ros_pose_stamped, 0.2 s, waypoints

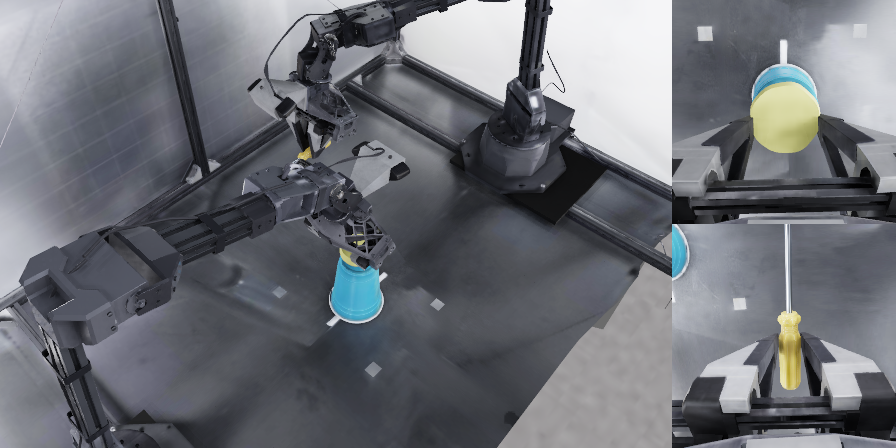R 193 -77 180, -1 17 -98, 100 -3 -1, 18. L 4 10 148, 1 -32 -95, -100 -1 0, 47. Camera -390 471 912, 45 -47 -76, -72 -69 0
right_pose: {position: {x: 0.1929, y: -0.0772, z: 0.1804}, orientation: {x: -0.715, y: -0.693, z: -0.058, w: 0.065}}
right_gripper: {position: 0.0178}
left_pose: {position: {x: 0.0039, y: 0.0098, z: 0.1485}, orientation: {x: 0.700, y: -0.695, z: 0.117, w: 0.114}}
left_gripper: {position: 0.0466}

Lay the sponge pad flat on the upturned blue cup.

right_pose: {position: {x: 0.1929, y: -0.0772, z: 0.1804}, orientation: {x: -0.715, y: -0.694, z: -0.058, w: 0.064}}
right_gripper: {position: 0.0047}
left_pose: {position: {x: 0.0033, y: 0.0104, z: 0.1385}, orientation: {x: 0.702, y: -0.694, z: 0.116, w: 0.113}}
left_gripper: {position: 0.0357}
